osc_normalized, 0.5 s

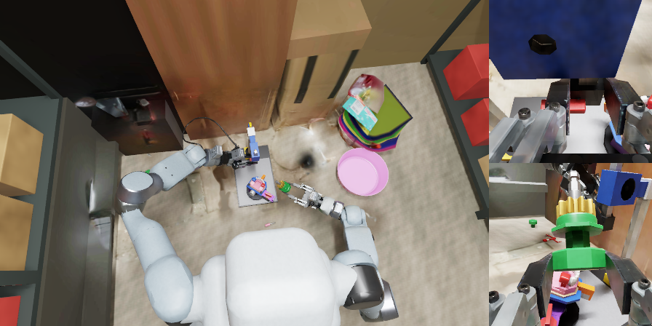R 364 -162 234, 54 84 -10, 84 -52 16, 42. L 514 -38 223, 5 -86 -51, -100 -5 -2, 26. Camera 51 38 1493, 34 -2 -94, -11 -99 -1

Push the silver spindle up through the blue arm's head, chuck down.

[0.323, -0.283, 0.242, -0.446, 0.044, 0.143, 0.45, -0.001, 0.003, -0.004, 0.006, 0.002, 0.001, 0.76]
